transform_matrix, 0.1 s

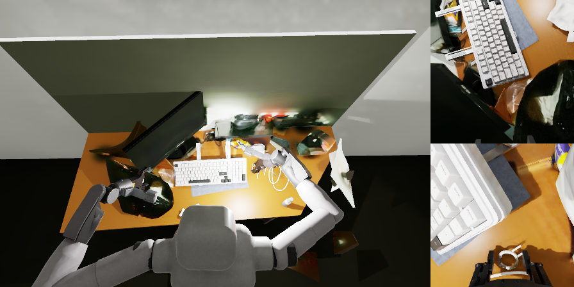R 464 -252 32, 16 30 -94, 88 -48 0, 42. L 341 318 233, 52 -31 -80, -77 24 -59, 70. Camera -8 0 1258, 46 -1 -89, -1 -100 1
right matrix: 0.455 0.875 0.165 0.464 0.822 -0.484 0.300 -0.252 0.343 -0.001 -0.939 0.032; gripper: 0.042
left matrix: -0.377 -0.768 0.517 0.341 -0.919 0.243 -0.309 0.318 0.112 -0.592 -0.798 0.233; gripper: 0.070

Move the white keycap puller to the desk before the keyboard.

right matrix: 0.455 0.874 0.170 0.463 0.821 -0.486 0.300 -0.260 0.345 0.003 -0.939 0.047; gripper: 0.032
